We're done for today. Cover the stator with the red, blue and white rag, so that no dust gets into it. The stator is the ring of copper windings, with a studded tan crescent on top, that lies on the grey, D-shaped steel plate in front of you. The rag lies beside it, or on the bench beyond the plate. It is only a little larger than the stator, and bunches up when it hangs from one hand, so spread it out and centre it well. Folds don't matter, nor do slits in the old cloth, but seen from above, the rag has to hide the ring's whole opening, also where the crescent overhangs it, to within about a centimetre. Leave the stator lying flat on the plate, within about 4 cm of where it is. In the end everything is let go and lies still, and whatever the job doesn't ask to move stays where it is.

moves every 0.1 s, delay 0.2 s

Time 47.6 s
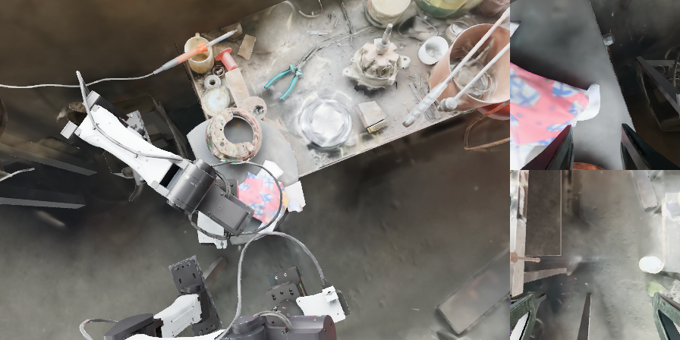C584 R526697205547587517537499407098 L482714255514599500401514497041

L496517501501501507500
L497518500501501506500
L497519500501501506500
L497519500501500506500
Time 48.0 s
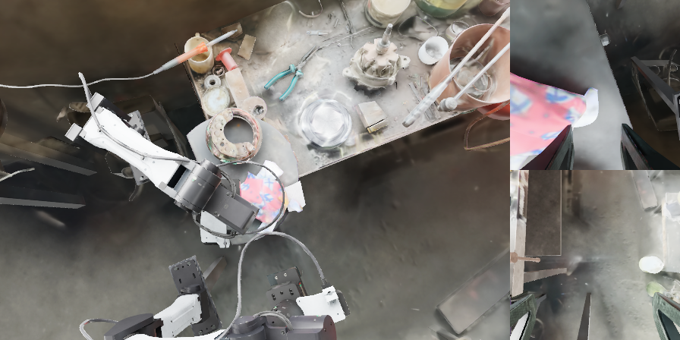C584 R526697205547587517537499407098 L481717255510600500401510497041

L497515500501500505500
L498512500502500504500
L498510500501500503500
L498510500501500503500
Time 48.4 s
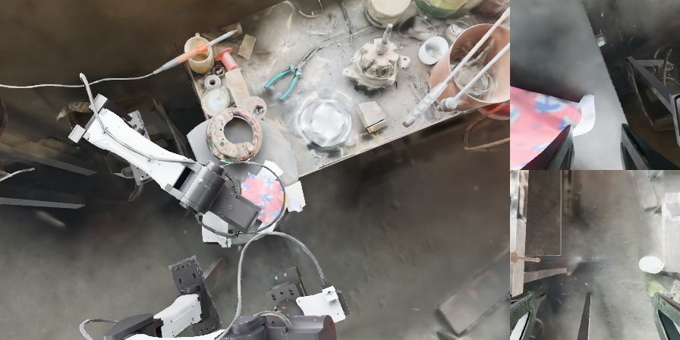C584 R526697205547587517537499407098 L481719255507600500400507498041

L498509500501500503500
L498509501501500503500
L498507501
L499505500
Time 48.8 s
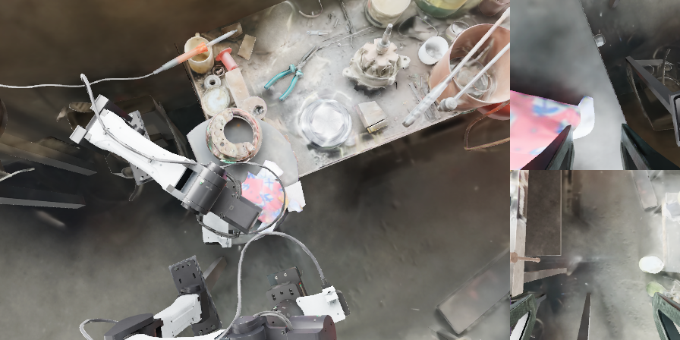C584 R526697205547587517537499407098 L481720255505600500400505498041

L500503500
L500502500
hold
hold
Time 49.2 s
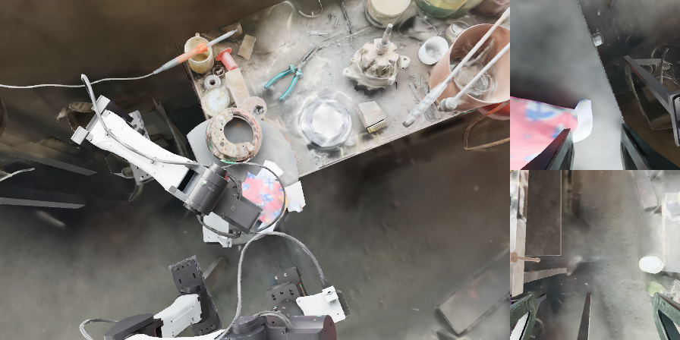C584 R526697205547587517537499407098 L481721255504600500400504497041

hold
L500501500501500500460
L500502500501500500460
L500503501501500501485
L500502501502500500489
L500502501501500500489
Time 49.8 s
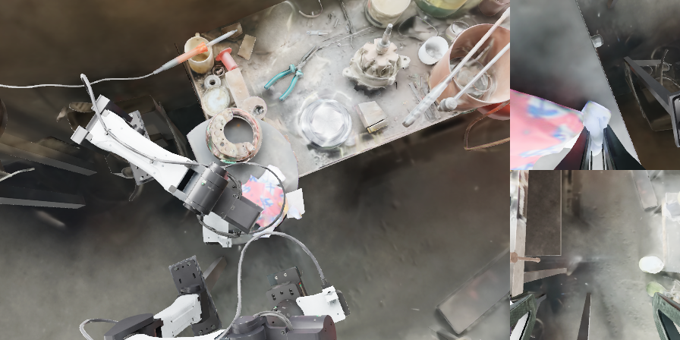C584 R526697205547587517537499407098 L481721255504600500400504498012

L500502501501500500489
hold
hold
L500501501
L500500501
L500500500
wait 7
L503485495488495498490
L505469490477491495490
L507455484467487492490
L507442480461485489490
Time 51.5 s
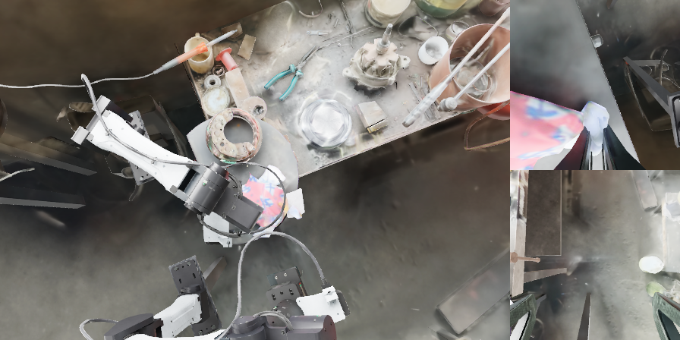C584 R526697205547587517537499407098 L481721255504600497400503496012

L502434477460483492490
L499432476460482495490
L500437475463479503490
L499440476465477509490
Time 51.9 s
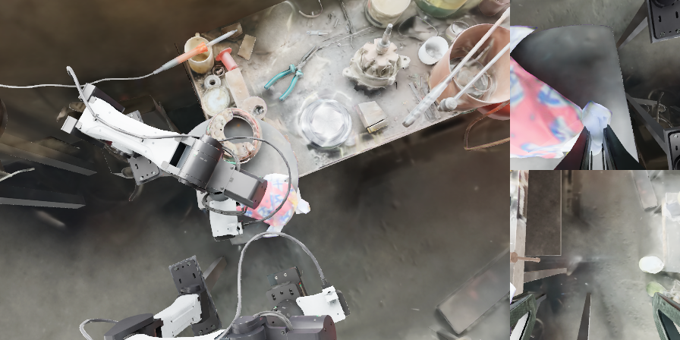C584 R526697205547587517537499407098 L485712251512594469403505478012

L499441476466475513490
L499447475467475518490
L500450476468474520490
L501449478468474520490
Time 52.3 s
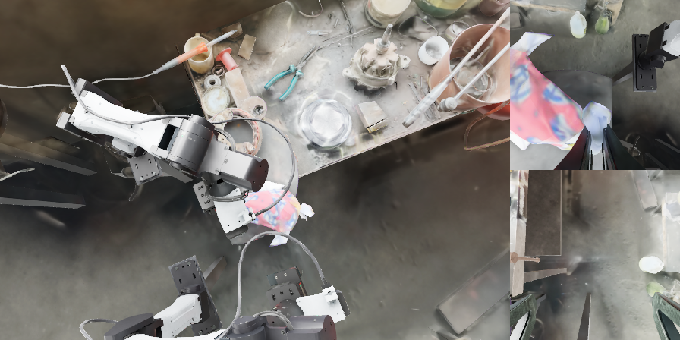C584 R526697205547587517537499407098 L488699245516583447411488455012

L499447481468473519490
L497447485468472519490
L490448492470471518490
L481449499471470518490
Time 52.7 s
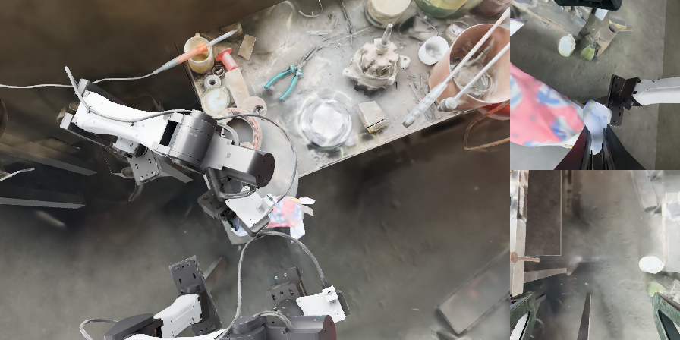C584 R526697205547587517537499407098 L492690239518570431431459440012

L477448504473469517490
L477450505473468518490
L480454506474468518490
L482458505475467518490
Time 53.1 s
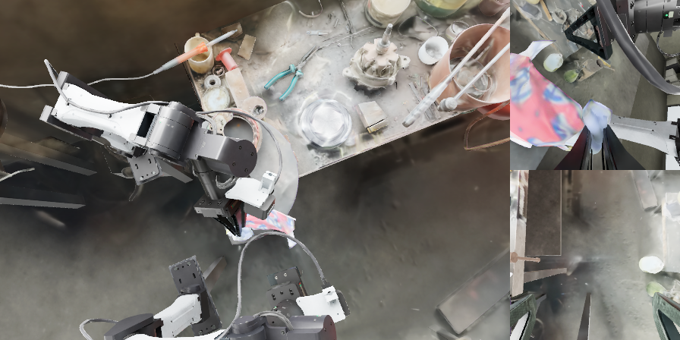C584 R526697205547587517537499407098 L492679237532555423459434437012

L483461508476467518490
L484461512476466516490
L480464525477463511490
L475468537477461507490
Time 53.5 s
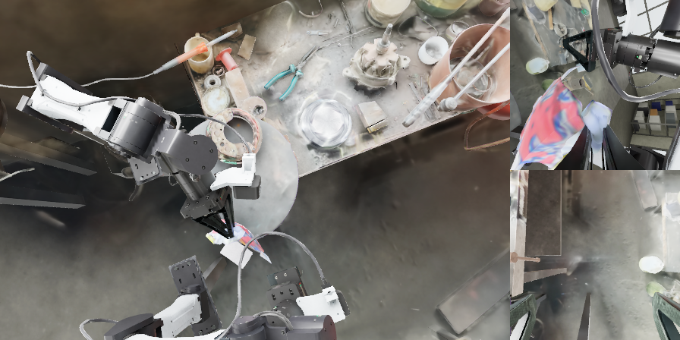C584 R526697205547587517537499407098 L488670237547545425492417445012

L472469547478459504490
L472469552479458501490
L475472553480458500490
L478477555481458500490
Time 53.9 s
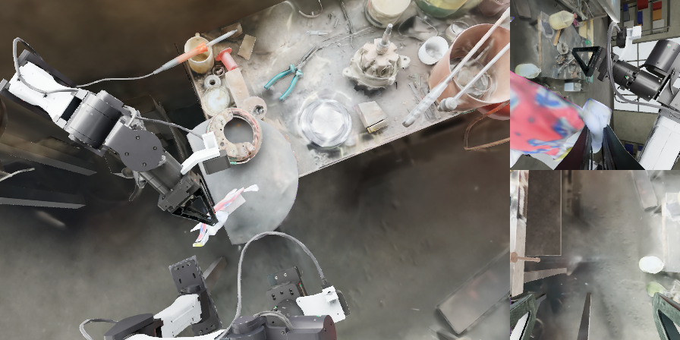C584 R526697205547587517537499407098 L480665244567539437517409462011

L483485557486462499490
L486489558489465496490
L487492558492469494490
L485492556494471493490
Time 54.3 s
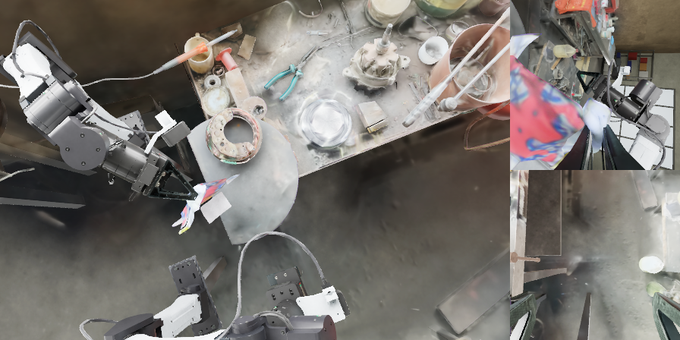C584 R526697205547587517537499407098 L473662255584535459529406481011

L484492556495473493490
L484492555494473493490
L488490544494479493490
L492486532492486493490
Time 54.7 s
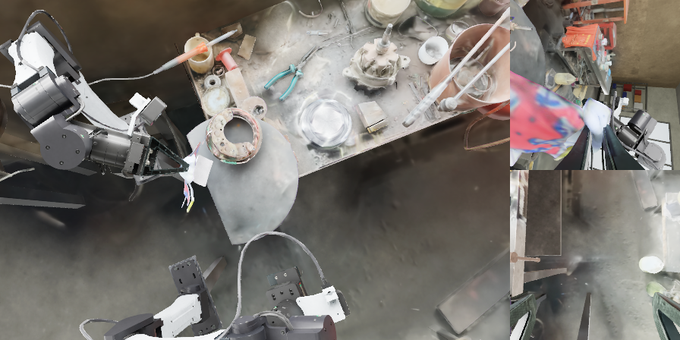C584 R526697205547587517537499407098 L469664268593532481531406488011

L496489521494491495490
L495491516495495496490
L495491514496497497490
L494492512496498497490
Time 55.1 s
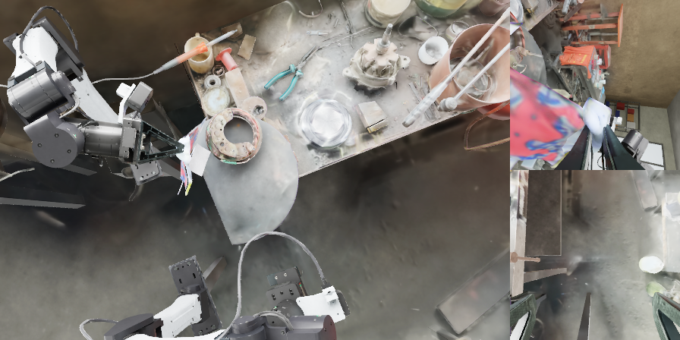C584 R526697205547587517537499407098 L468663275596529493528404495011

L495492510497499498490
L497494506498499498490
L498495503
L499496502
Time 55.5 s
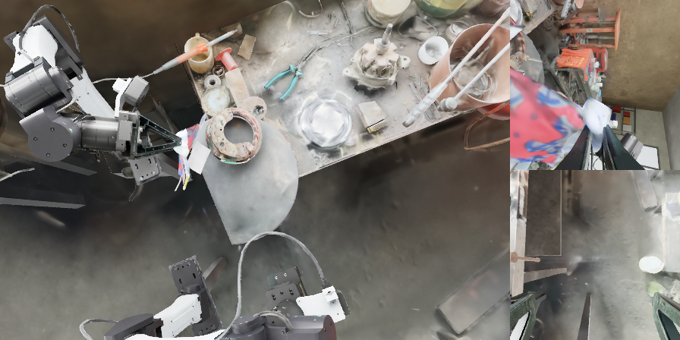C584 R526697205547587517537499407098 L467662277596527494527404497011

L499496501
L499497501
L500497500
L500497500
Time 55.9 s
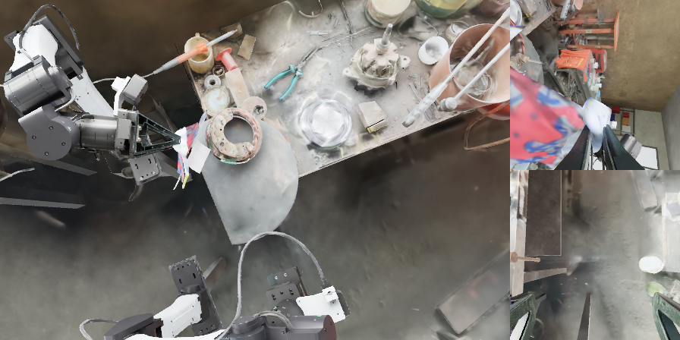C584 R526697205547587517537499407098 L466662278596526494526403498011

L500498500
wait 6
L495501512500497501490
L490501524499494501490
L490503533498489500490
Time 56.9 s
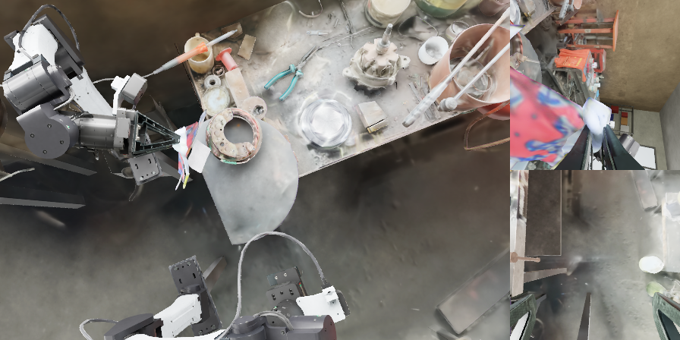C584 R526697205546587517537499407098 L466661278596526494526403498011

L494505536497484498490
L503508529498483499490
L511512524500482501490
L521514512502487507490
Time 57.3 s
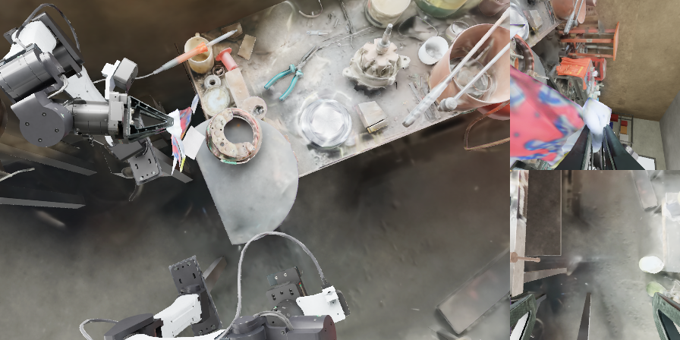C584 R526697205546587517537499407098 L463662287597526503526403502011

L528515502503493513490
L534514492503500518490
L537511487501504521490
L533512487500506520490
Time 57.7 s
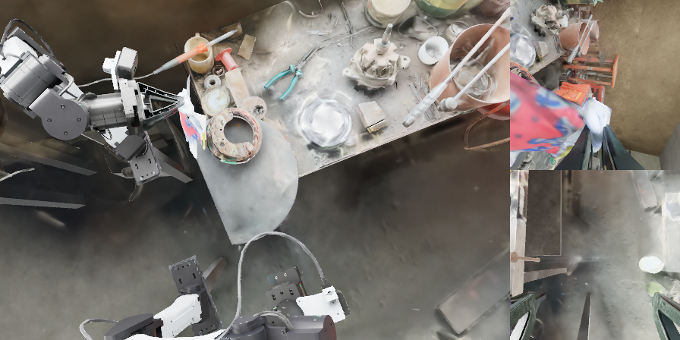C584 R526697205546587517537499407098 L469663295593530522528405509011

L529511488498507516490
L522512490498506513490
L513509492499505509490
L511509494499504508490
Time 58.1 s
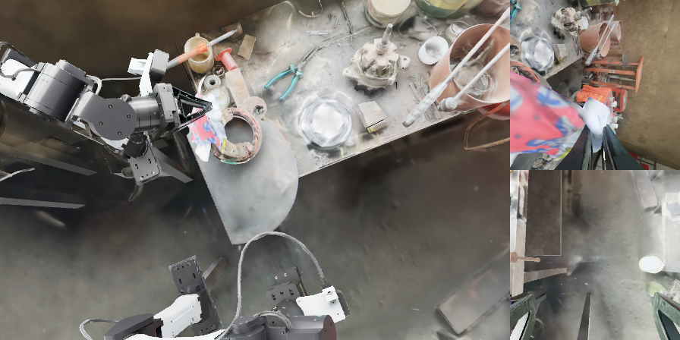C584 R526697205546587517537499407098 L480665293586547523546412507011

L509505498499502507490
L510506499499502507490
L511508497499502507490
L510508497500502507490
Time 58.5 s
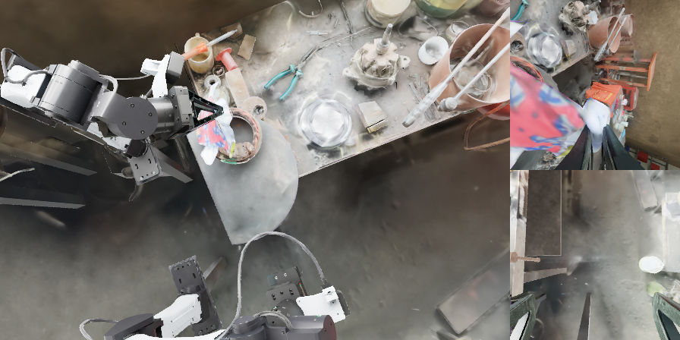C584 R526697205546587517537499407098 L484666292582553520553415506011

L509507498500501507490
L509507499500501506490
L507506500500501505490
L503505500500501503490
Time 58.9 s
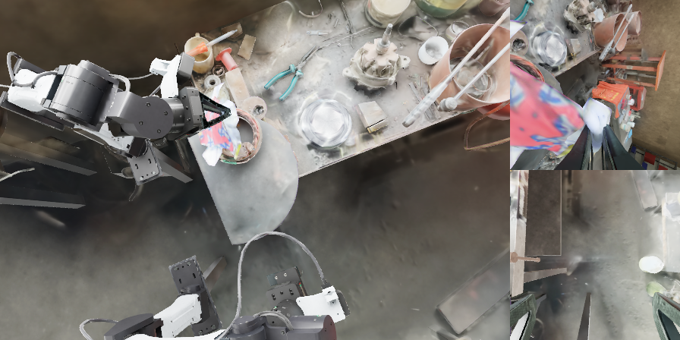C584 R526697205546587517537499407098 L487667291579558519558419506011

L501505499
L501505500
L501505500
L501505500
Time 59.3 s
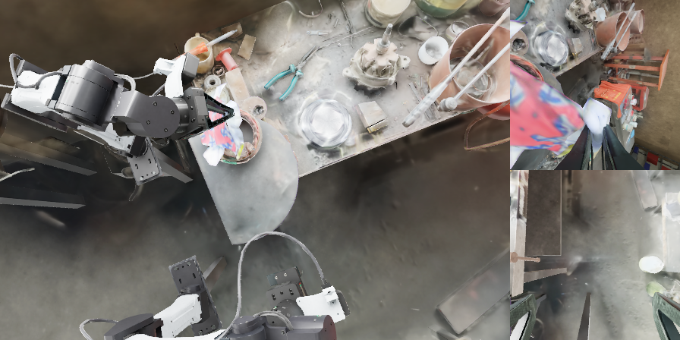C584 R526697205546587517537499407098 L488668291579559519559419505011

L501504500
L501504500
L501504500
L501504500
L501504500
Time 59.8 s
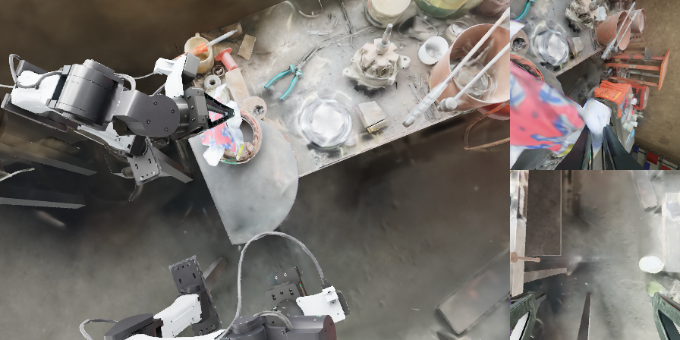C584 R526697205546587517537499407098 L488668291578559518559420506011

L500504500
L500503500
L500503500
hold
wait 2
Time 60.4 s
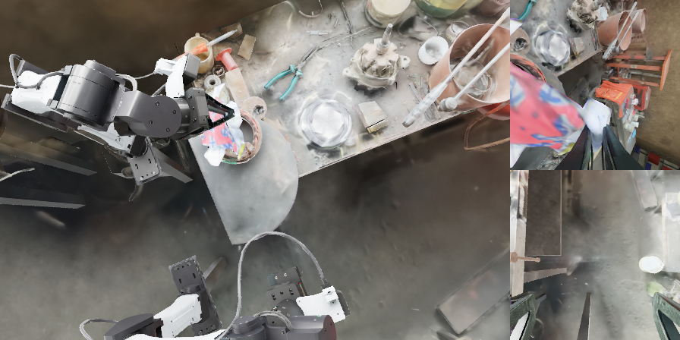C584 R526697205546587517537499407098 L488668291578560519560420505011

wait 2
L509497499499500502490
L518495497499500504490
L526496495498501504490
L526498495498502504490
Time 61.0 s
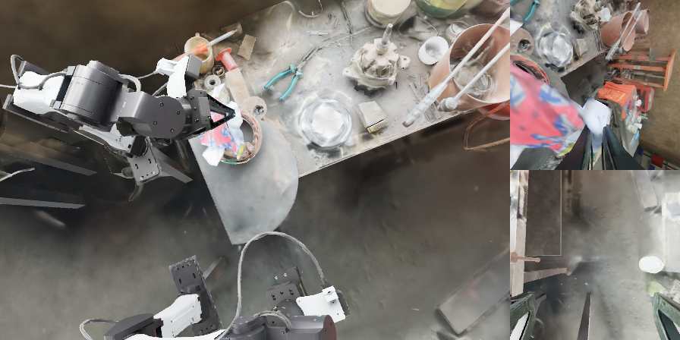C584 R526697205546587517537499407098 L490670291576562519563422505011

L523501496498503504490
L523501496497503503490
L522506496497503504490
L520509497497503505490
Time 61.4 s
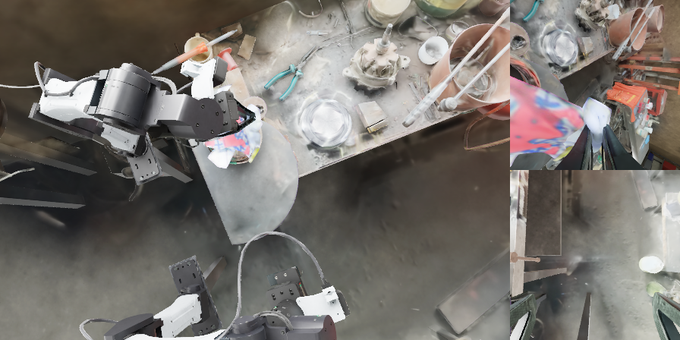C584 R526697205546587517537499407098 L499672291570569519569428505011

L513504497498503503490
L511503498498503502490
L510502498498502502490
L510504499498501502490
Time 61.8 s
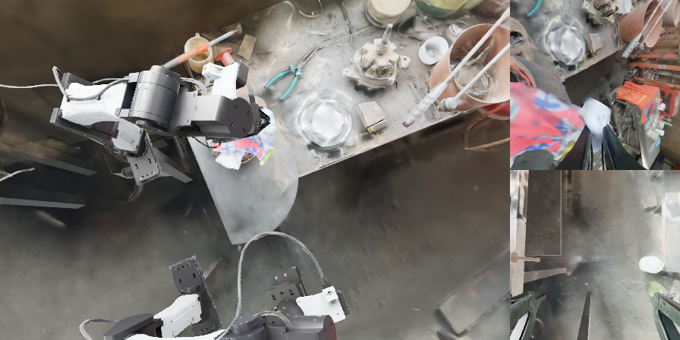C584 R526697205546587517537499407098 L505677290564575517575434505011

L508502498
L507501498499501501490
L506500499
L507501499499501501490
